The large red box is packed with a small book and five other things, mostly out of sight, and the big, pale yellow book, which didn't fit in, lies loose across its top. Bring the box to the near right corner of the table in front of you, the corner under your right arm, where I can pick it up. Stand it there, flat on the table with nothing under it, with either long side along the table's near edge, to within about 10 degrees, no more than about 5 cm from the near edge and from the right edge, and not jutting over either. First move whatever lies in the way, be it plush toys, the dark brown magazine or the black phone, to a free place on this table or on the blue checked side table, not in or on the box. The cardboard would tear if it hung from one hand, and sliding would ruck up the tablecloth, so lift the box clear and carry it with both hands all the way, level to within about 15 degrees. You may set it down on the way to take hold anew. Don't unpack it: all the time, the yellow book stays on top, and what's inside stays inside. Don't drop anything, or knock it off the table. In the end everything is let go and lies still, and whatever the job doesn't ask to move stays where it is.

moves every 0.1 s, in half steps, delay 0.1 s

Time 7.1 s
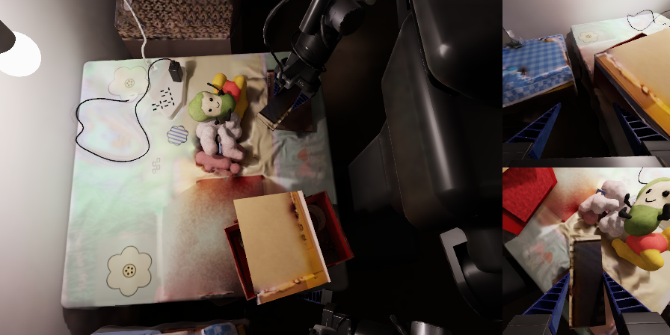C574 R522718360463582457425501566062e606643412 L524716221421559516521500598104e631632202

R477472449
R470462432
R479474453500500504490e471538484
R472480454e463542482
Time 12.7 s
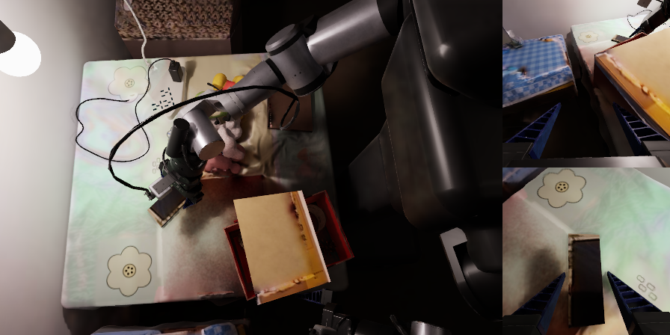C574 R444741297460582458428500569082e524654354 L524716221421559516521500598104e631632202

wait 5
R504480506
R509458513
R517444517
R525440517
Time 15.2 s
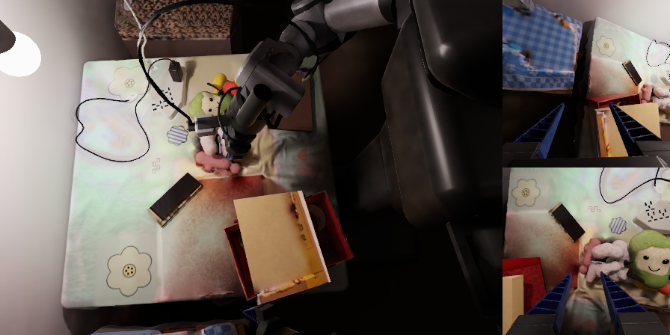C574 R483708324459590489487506599056e539662384 L498692219444582512479471594090e593621181

R550506539500522492493 L471498559511486485500
R552508541500524492500 L468496566511488487500
R531504528500516496500e500482532 L478498545506492492500
R533504526500514496494e494474538 L477498547509492490493
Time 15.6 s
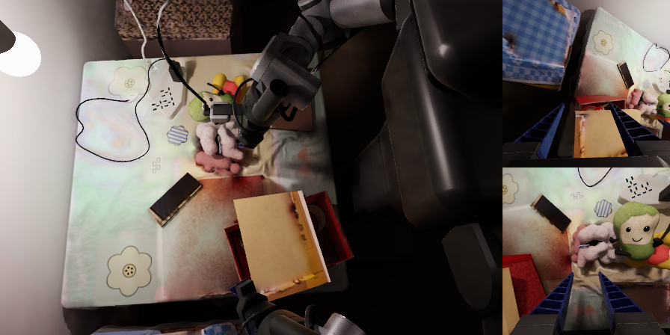C574 R493709332462593496502506600049e543662388 L492691231451586514468468589090e576625181

R540504536502518494494 L475500557511488485493
R554508539502522492500 L468496570513486485500
R535506526502514494500 L480498543506492492500
R531504528500514496494e498476532 L482498545507492490500
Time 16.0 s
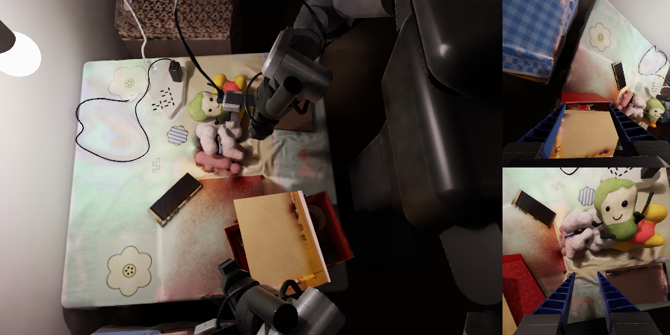C574 R500710338465594501515504599044e544660393 L488691241458589516457465584084e565632186

R540506538500522494494e502468542 L479500557511486485500
R546506545502522492500 L472496573513486485500
R531504526500512494500 L484500541507492490500
R526508529500514496494 L490500544509492490493
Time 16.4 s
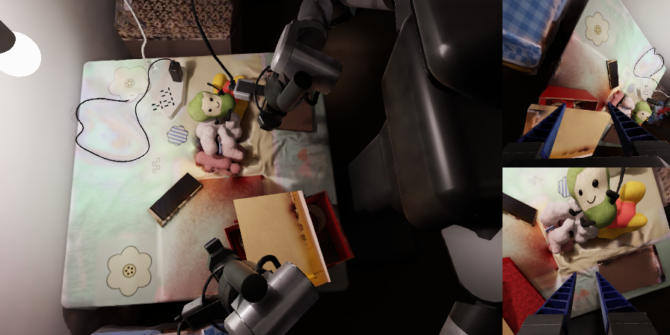C574 R509711345470595506529503596039e546656400 L484691253465592519447464577084e552638194

R534510542502522494494e508468538 L493504558511486485493
R539512548502524492500e508458544 L490500572513486485500
R528510544502520492495 L496502570513484483500
R526512539499522488495 L504504570513484483500
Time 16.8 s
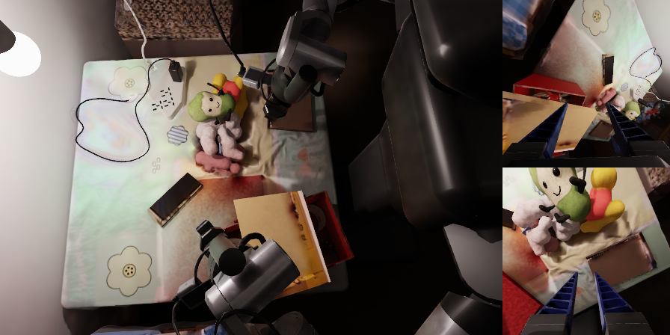C574 R515713353476596511543500590033e548651406 L482691264472593523436464568077e543642201

R520510537499522488500e506466530 L508504569511486483500
R516510539501522486495e498456530 L514504567511486483493e472500531
R514510541501520486495 L520504567513486483493e477500527
R512512539499522488500 L522506567513486485495
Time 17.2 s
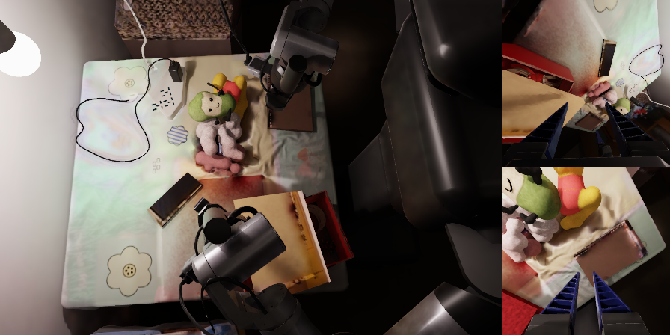C574 R520715361487598513556496583027e550645412 L484692279481594529425467557073e537644209

R512514541499522486500 L528506568513486485495
R510514541499522486500e501458524 L532506568511486485500
R508512542501522486500e497454524 L533506566511488485500
R502508530502514492500 L522504543507494490500
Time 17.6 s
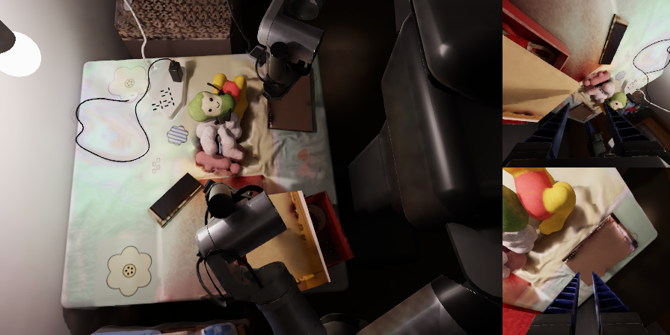C574 R522717368499599513567491573025e552640416 L490693292488593535415472545068e535647216

R503510526500514492492 L522504543509492488500e493502514
R506512534499520488492 L527506556511486485500e493506520
R506514544499522486495 L533506566511486485500
R502510528500514492500e503480510 L522504543507492490500
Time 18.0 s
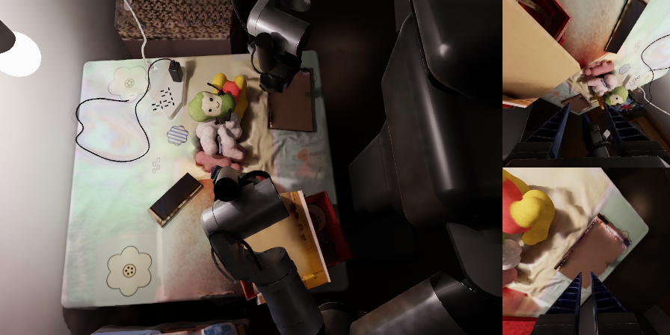C574 R524719374508599513575485565018e553636418 L495694303494591541409478536067e534649220

R504510528500516492500e502480508 L522504543509492490493
R506512534499518488500 L527506558511488487493
R506514544501522488500 L534508568513486483500
R502510530500516492500 L522506541507492488500
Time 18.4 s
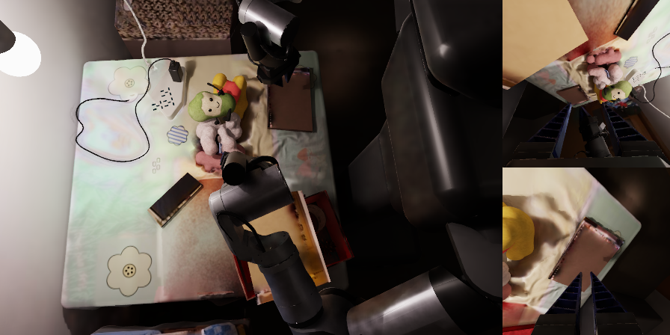C574 R525721381517598511581480556018e554634419 L500694314498588547405483527062e534653225

R504510530498514492492 L522506541507492490500
R506512534499518488492 L527506556511486487500
R508514544501522486500 L536508566513486483500
R502510528500516492500 L524506541507492488500
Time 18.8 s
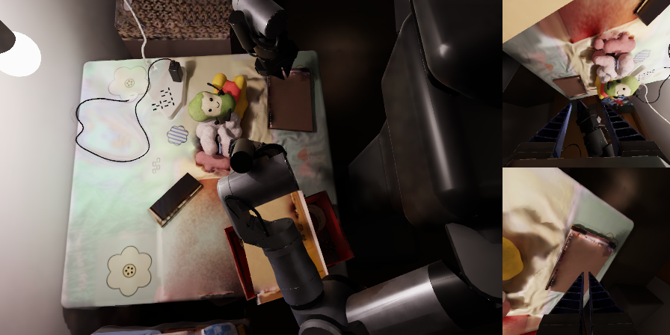C574 R526724387526596507585474546011e554633420 L505695324502585553402491518061e535657231

R502510528500516492500 L526514537507492490493
R508512536499520486500 L531522548509488488493
R508514544499524486500 L543526554511490487500
R504514540499522488500 L544534544506494492495
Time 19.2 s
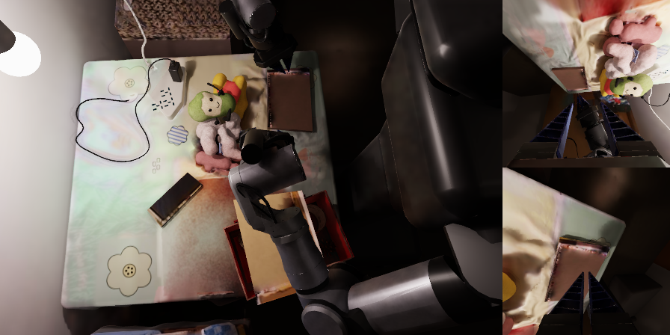C574 R527726394535594503587467535010e554634419 L511698334504581558401498510055e539662236

R504512540499522488500 L546546535
R504512540501522486500 L548548535
R502508528500516492500 L533530524e506504504
R503508520500512494490 L533536518e504502500
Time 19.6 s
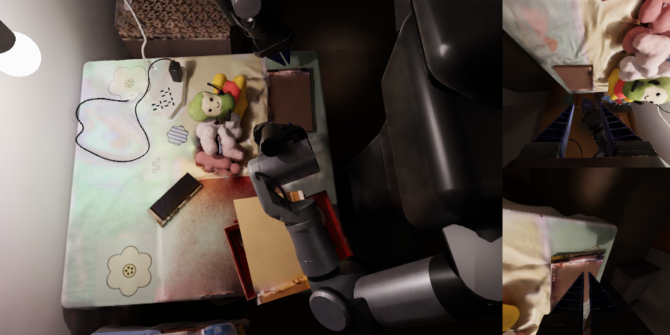C574 R528728401542591498588459524010e553636418 L518706341504580560400499508051e544667239

R505508524498514492490 L535548518
R502510528499516490500 L547558523
R501506520500510494500e482496493 L533536518
R502502508e490490499 L526538509500502498493
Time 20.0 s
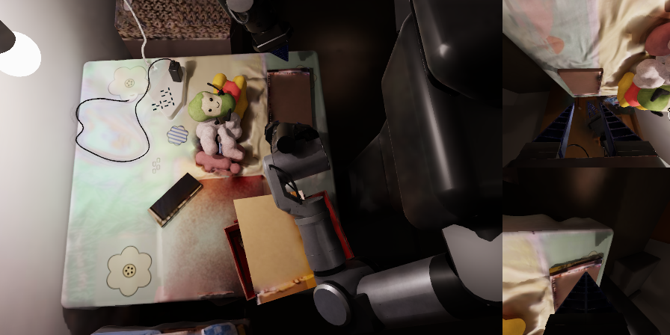C574 R529730406547588492588454515000e551638416 L526715345505580560400500508051e547669240

R500500506 L520544509500500500493e506504500
L522546507e504502500
L516536503
L512530503
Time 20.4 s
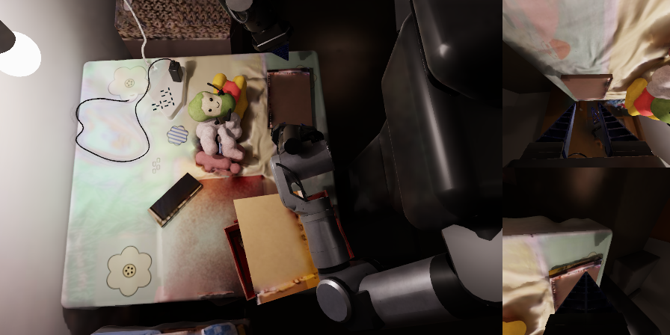C574 R529730406548588492587454515000e550637416 L530723347505580560400500508045e549670240

L510520503
L508516502
L504516500e492494498
Re494488502 L506516500e488494497
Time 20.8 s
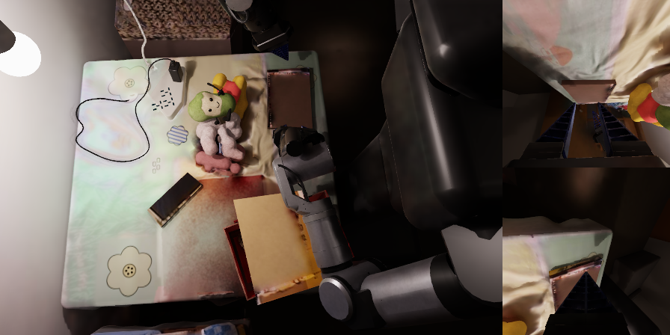C574 R529730406548588492587454514000e550637416 L531727348505580560400500508045e550671241

Re492488502 L502514498
R502498504 L502512498
L502512498
L504514500
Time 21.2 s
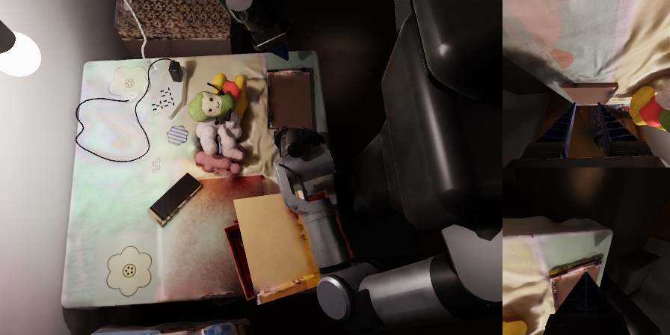C574 R529730406548588492588454514000e549635417 L532729348505580560400500508045e549670240

L504512500
L502506500e490494499
Le488494497
hold
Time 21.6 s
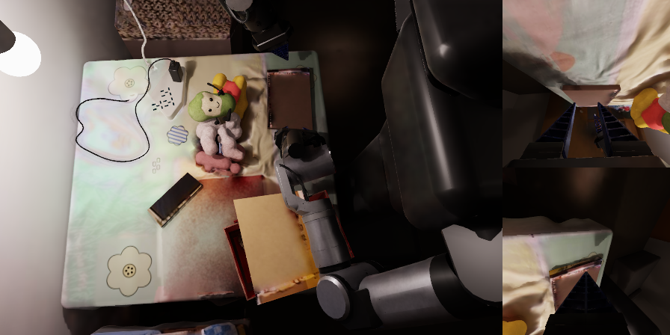C574 R529730406547588492588454514000e549635417 L532730348505580560400500508045e549670240

hold
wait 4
R500514498 L500512502
R500526498 L500526504
R500534498 L504534506
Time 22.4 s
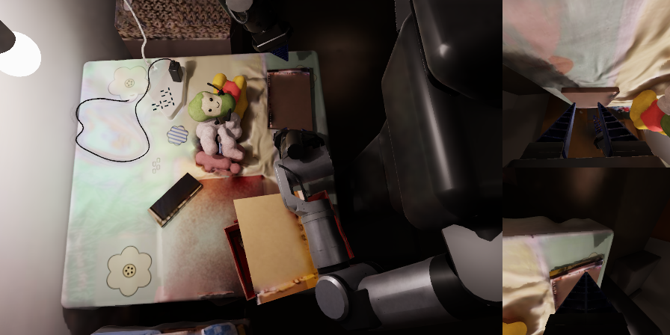C574 R530732406547588492588454514000e549636416 L532732348505580560400500508045e548670240

R498536500 L506536506
R498530498 L504530504
R498520498 L504522504
R496514498 L504514506e490496505
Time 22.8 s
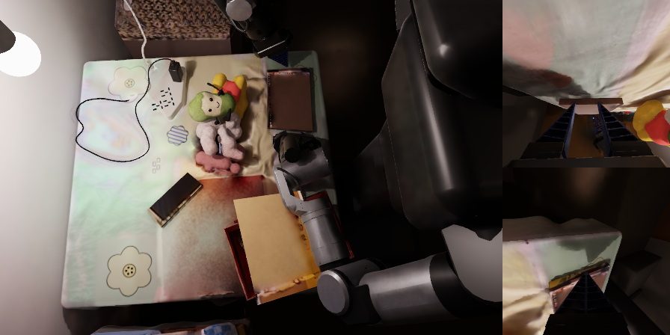C574 R530738406548588492587454514000e548640413 L532739348505580559400500508045e549671242

R496512500 L504510506e488494505
R498506498 L500506504
R498502494 L500502504
R498500492 L501498510
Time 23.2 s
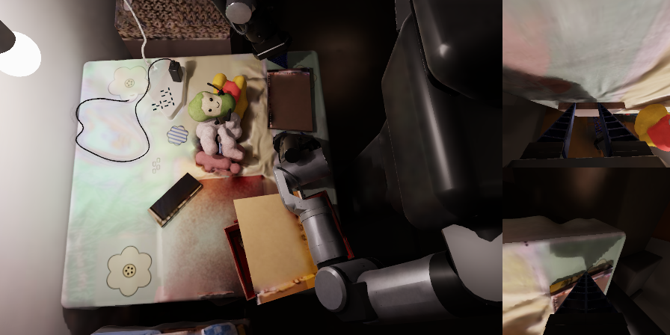C574 R530740405548588492588454514000e547642412 L532741349505580559400500508045e548670243

R500500492 L503498512
R500500492 L503498510
R502500492 L501498510e486492507
R503500490 L501498510e484490507
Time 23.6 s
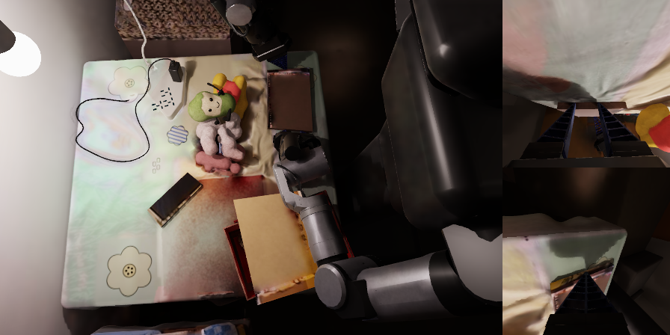C574 R529740404547588493588454514000e547641412 L532741350505580559400500508045e548670244

R503502486 L501498510
R501494484 L502490508
R501486484 L502482508
R503482486 L502474508
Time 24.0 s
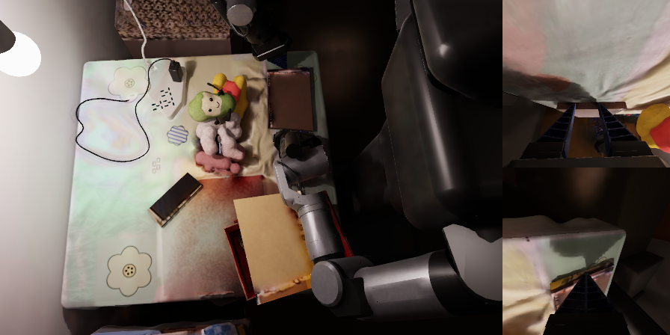C574 R529739404547588494588454513000e548641413 L533741350505581558400501508045e546669244

R501480490 L499468512
R499480490 L497468512
R499482490 L497472512
R499490490 L499478512e486490499
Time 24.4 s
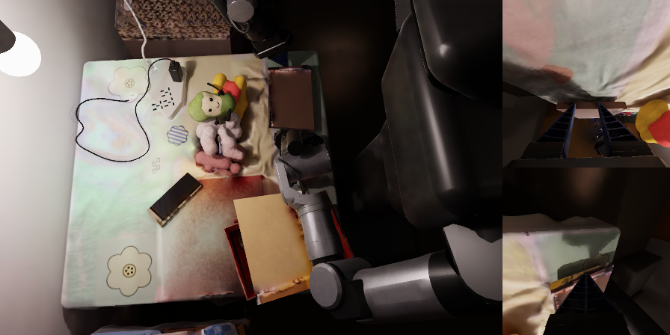C574 R530736404547588494588454514000e548639415 L533738350505581558400501508045e545668243

R499496490 L499484512e488492501
R501498490 L499488510
R501498490 L499488512
R501500490 L501488512
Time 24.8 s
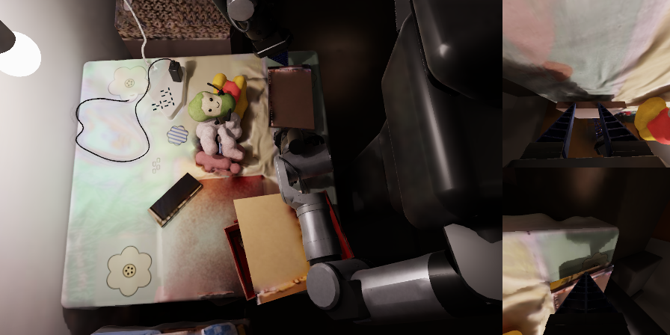C574 R530735404547588494588454514000e549638415 L533737350505581558400500508045e543667243

R501500490 L501488512
R501500490 L501488512
R501500490 L501488512
R501500490 L501488512
R501498490 L499490510
R499498490 L499490510
R499500488 L499490510
R501500488 L499490510
R501500488 L499490510
R499500488 L499492510
R499500488 L499492510
R499500488 L500492508
R501500488 L500492508
R501500488 L500492508
R499500488 L500492508
R507500478498508500500 L494492498500508500500
R516500467498514500500 L489492487496516502500
R523500451496522500500 L479494473492522504500
R525498443496526500500 L478496467490528503500
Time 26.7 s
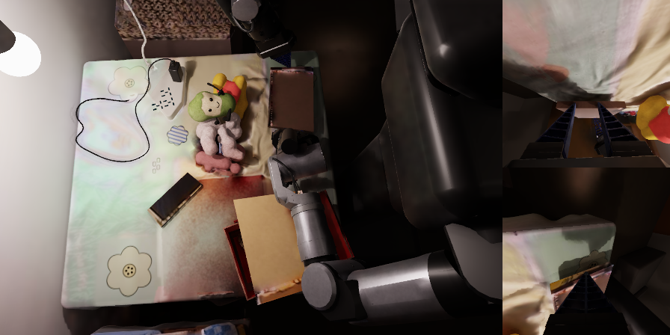C574 R532735402547588491588453506000e551637417 L531736348509583556401500516045e540664243

R527498437498528502500 L476496465488530503500
R528498435498528502500 L476496467488528505500
R530498433496528500500 L476496469488528505500
R528498433496528502500 L478496469488530505500
